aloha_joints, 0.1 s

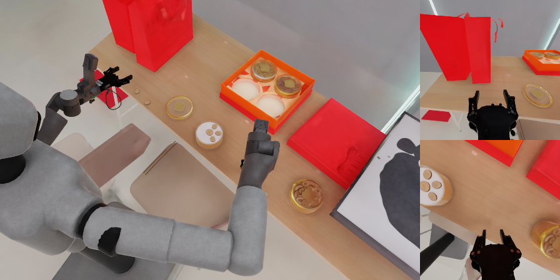R joints 71 70 -85 -86 83 63 0, 452 -413 64, 20 6 -98, 24 -97 -1, 40. L joints 1 9 2 -103 -7 26 -6, 569 231 134, 96 -16 -25, -16 -99 1, 70. Camera -52 -515 1096, 45 25 -86, 47 -88 0
[0.021, 0.165, 0.028, -1.799, -0.128, 0.456, -0.107, 1.00, 1.238, 1.226, -1.486, -1.494, 1.444, 1.107, -0.003, 0.57]

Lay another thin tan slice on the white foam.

[0.021, 0.165, 0.028, -1.799, -0.128, 0.456, -0.107, 1.00, 1.264, 1.301, -1.549, -1.486, 1.219, 1.042, 0.247, 0.59]
